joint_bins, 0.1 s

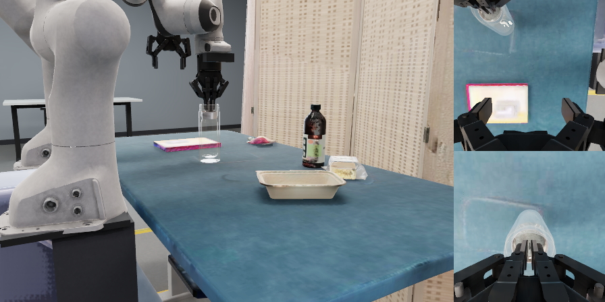R joints 17 6 24 -129 -4 135 86, 407 98 178, 0 0 -100, -100 -3 0, 6. L joints -1 -40 1 -154 -1 113 44, 327 246 299, -2 -2 -100, -100 -2 2, 85. Camera -67 -983 258, 44 88 -19, 90 -44 0

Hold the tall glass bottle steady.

128 124 128 129 130 123 126 18 128 128 128 128 128 128 128 255
